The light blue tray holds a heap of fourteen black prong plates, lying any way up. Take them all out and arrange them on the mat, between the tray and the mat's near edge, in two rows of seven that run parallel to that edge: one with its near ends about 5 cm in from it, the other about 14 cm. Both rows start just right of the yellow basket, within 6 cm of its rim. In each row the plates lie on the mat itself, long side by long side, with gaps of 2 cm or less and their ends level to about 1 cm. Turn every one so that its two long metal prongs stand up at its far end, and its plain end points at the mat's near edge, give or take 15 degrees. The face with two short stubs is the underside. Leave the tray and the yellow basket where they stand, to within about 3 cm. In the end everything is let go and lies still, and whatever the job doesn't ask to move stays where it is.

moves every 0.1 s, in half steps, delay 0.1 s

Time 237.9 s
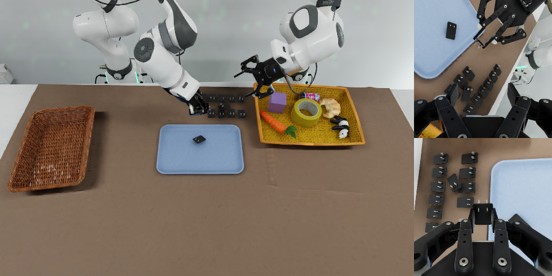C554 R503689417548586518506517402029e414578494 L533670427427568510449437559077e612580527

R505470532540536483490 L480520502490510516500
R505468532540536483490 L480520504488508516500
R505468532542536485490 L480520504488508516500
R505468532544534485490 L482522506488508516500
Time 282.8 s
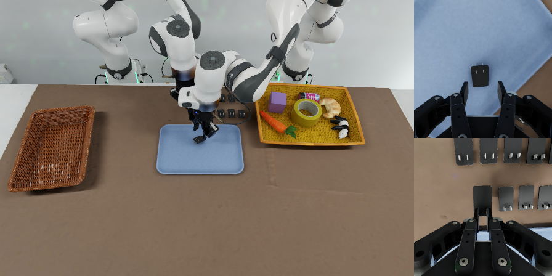C554 R488703432505600502600495498015e413578506 L499705400491600503433492574048e591591467

R518508482 L496498488
R518508482 L498512494
R516508482 L498524498
R516520484 L498532500
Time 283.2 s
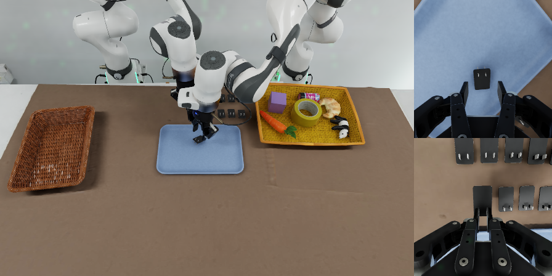C554 R488703431504600502600496500015e414578504 L499705399490600503432492573048e591592466

R512530488 L496530502
R508534492 L494526500
R504524496 L492516500
R502518496 L494512498
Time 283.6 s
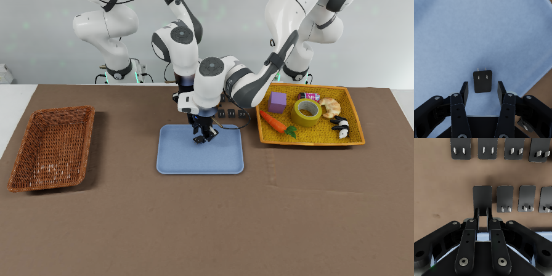C554 R490707430504600503600496502015e415578500 L499710399491600504432491573048e590594464

R500514496 L494510498
R500516496 L494512498
R500518496 L494514498
R498522498 L494514500
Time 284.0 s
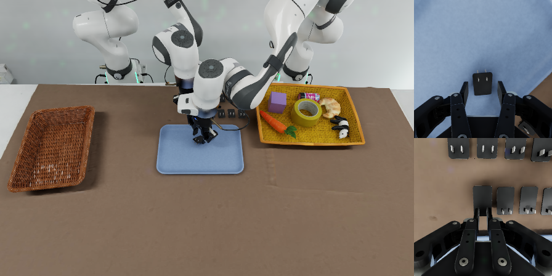C554 R490709430504600504600496503015e416578497 L499711399491600504432491573048e590594463

R498518498 L494512500
R496512500 L496506498
R496506500 L496504498
R496502498
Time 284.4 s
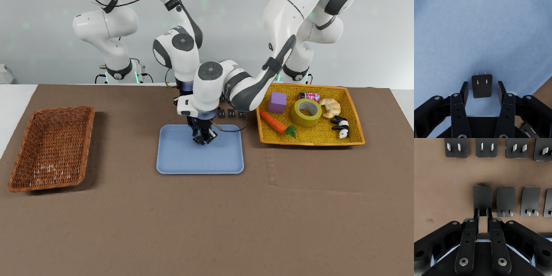C554 R491712430504600504600495503015e417579495 L498713399491600504432491573048e589595462

R496500498
R496500498
R496500500
R494502502
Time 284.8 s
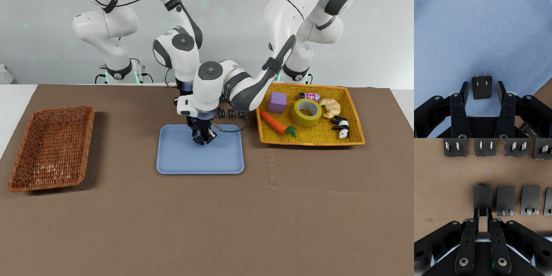C554 R491712429504600503600495501015e417579495 L498713399491600504432491573048e589595462

R494502502
R494500502
R496498502
R496498500
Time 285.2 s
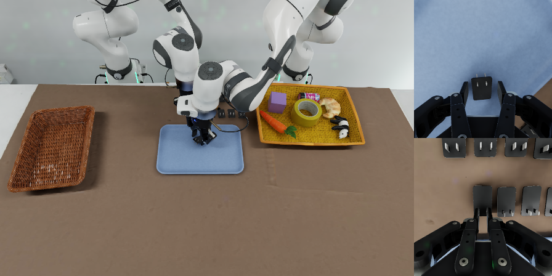C554 R491712430504600503600496500015e417579495 L498713399491599504432491573048e589595462

R496496498
R496496498
R496496500
R498496500
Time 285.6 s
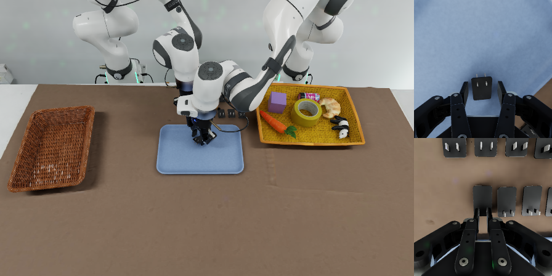C554 R490712430504600503600496500015e417579495 L498713399491599504432491573048e589595462

R498496500
R498496500
R498496500
R498498502
hold
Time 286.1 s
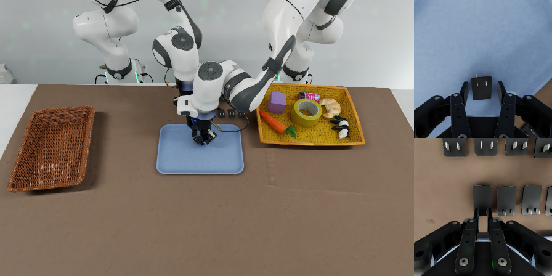C554 R490712430504600502600496500015e417579495 L498713399491599504432491573048e589595462

hold
hold
hold
hold
R500500500500500500514 L502498500500500500460
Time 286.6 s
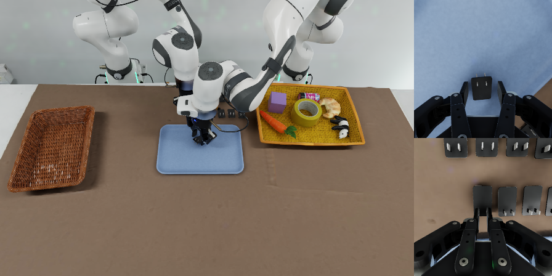C554 R490712430504600502600496500015e417579496 L498713399491599504432491573048e589595462

R500500500500500500513 L502498500500500500460
R500500500500500500513 L502498500500500500460
R500500500500500500507 L502498500500500500469
L502498500500500500472
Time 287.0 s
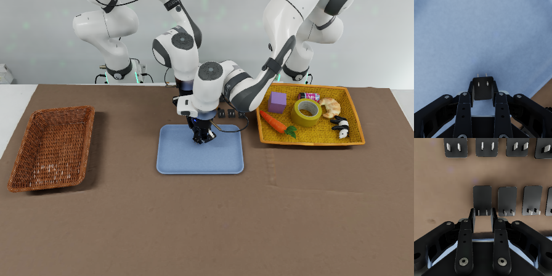C554 R490712430504600502600496500028e417579496 L498713399491599504432491573029e589595462

L502498500500500500472
L502498500500500500472
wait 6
R500478500
R500456500
R498442500502504498500
R500434502506508494500
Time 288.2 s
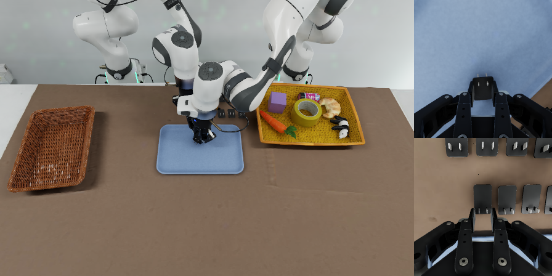C554 R490710429504600501600496500028e416578498 L498713399491599504432491573029e589595462

R504440502512520484500
R506450504516528476500
R506460504520532472500
R504466506523534470500
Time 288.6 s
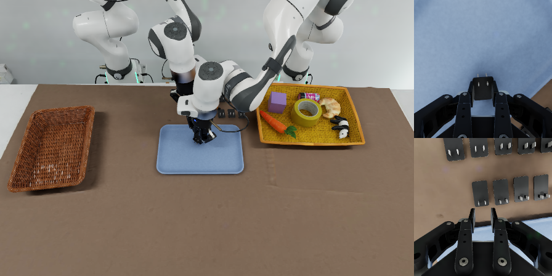C554 R490702429511599504599490488028e414578504 L498713399491599503432491573029e589595462

R504470510525536470500
R504470514527536470500
R506468516529534470500
R506466516529534470500
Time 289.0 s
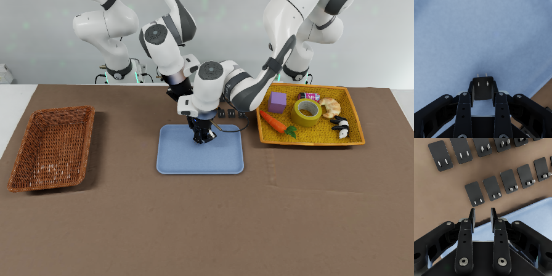C554 R489698428526596511592479466028e411578507 L498713399491600503432491573029e589595462

R506464516531532471500
R508464516531532471500
R508464516533532471500
R508464516534534473500
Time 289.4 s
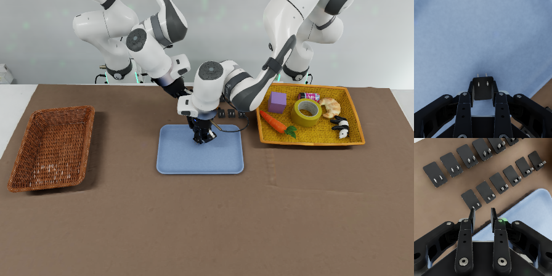C554 R489693429540590518580475446028e409577508 L498713399491600503432491573029e589595462

R508464516536534473500
R508464514538534475500
R506462512538534475500
R506462510540534475500
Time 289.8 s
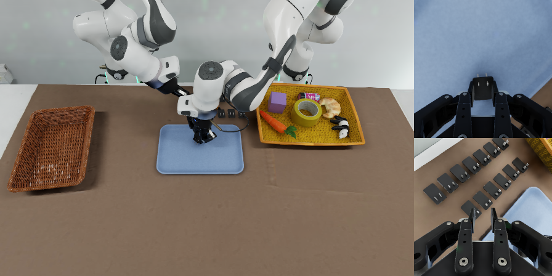C554 R488689430554581524567477429028e407577509 L498713399491600503432491573029e589595462

R504462508542532475500 L500478502
R502460508544532477500 L502456500
R502460504544532477500 L502442502502494508490
R504460502544530477500 L502436504504488514490
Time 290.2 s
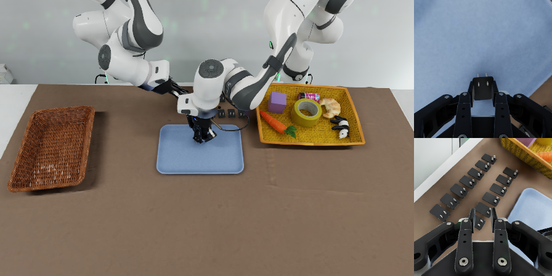C554 R488685432565570530553487416028e406577508 L498710398490599503432491573029e590594463

R504462502546528477500 L504440512508480522490
R504462500548528477500 L506448516510474528490
R504464498550526477500 L504454524511470534490
R504466494550526477500 L506458528513468536490
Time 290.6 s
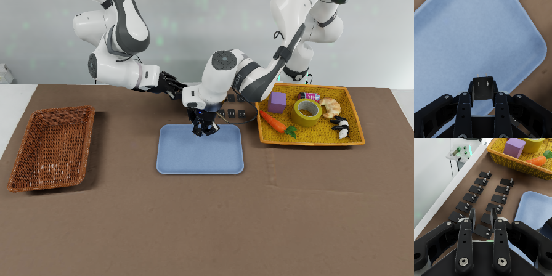C554 R487680434575556534540502409028e405577507 L497701400477597505426479564029e594590469

R504470492552524479500 L505460532513468534490
R504472490554522479500 L505462534515470534490
R504472488554520479500 L501462538515470534490
R504472484554518479500 L499462538517470534490
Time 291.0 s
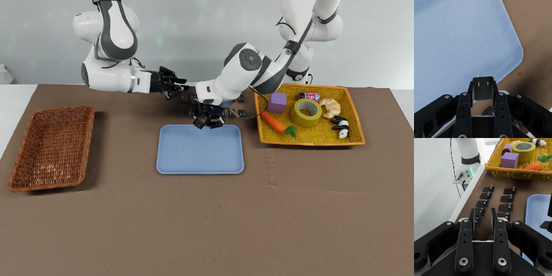C554 R486675436583542538531522408028e404577505 L497695404457590509422458547029e597585476

R504474482550516479500 L499464540517470532490
R504476480544514481500 L499462540519472532490
R506484478530510487500 L497462542521472532490
R506490476520508490500 L495462544523474532490
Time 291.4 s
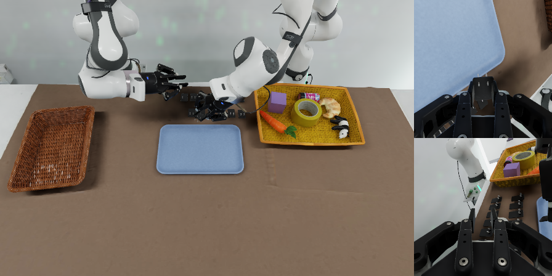C554 R486672437587528540528539412028e404577501 L497691410442581510425442531029e599582484

R508492476512506492500 L493460546525478534490
R508490476508506492500 L491458548525480534490
R508490476508506492500 L491456548527480536490
R508492476506506492500 L491456546529480537490
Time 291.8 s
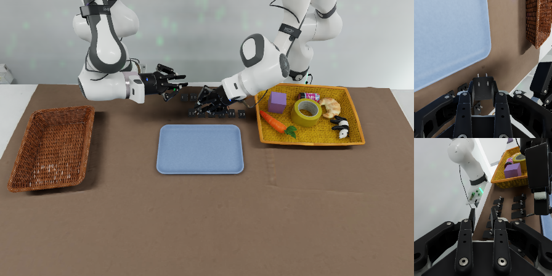C554 R486671437588525541527544414028e405577499 L496687417426566511435425509029e598580492

R504496478506504492500 L491454546531482537490
R504500482504502494500 L491454546531484537490
R502500488 L489452546531486539490
R502502494 L489452546533486539490
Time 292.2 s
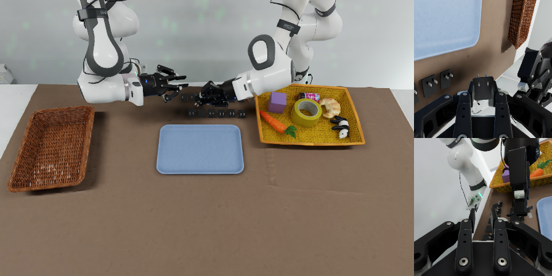C554 R486670434590521539526546415028e405577497 L496684424414550512449415488029e599579498

L487452546533488539490
L487454544533490537490
R500498504 L487460534524494528490
R500498504 L487460530520494526490
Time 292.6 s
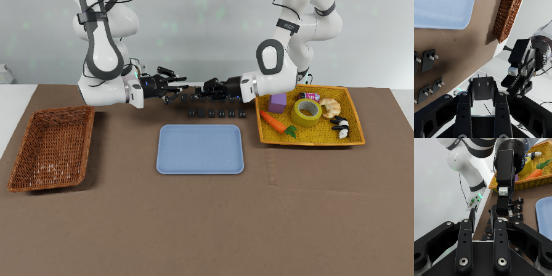C554 R487671433590520539527546416028e405578495 L495680430407534513464411471029e599579500

R500498504 L486460526520496524490
R500498504 L486460526518496522490
R500498504 L486462524516498520490
R500498504 L486462522516498520490
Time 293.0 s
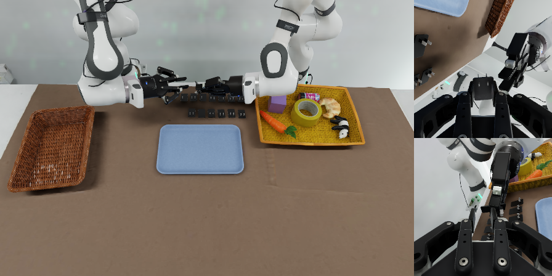C554 R487671433590520539527545415028e405578495 L496678434403523513474412461029e599579500

R500498504 L486460522516498520490
R500498504 L486462520518498518490
R500498504 L486464516516500516490
R500498504 L484468512512500512490
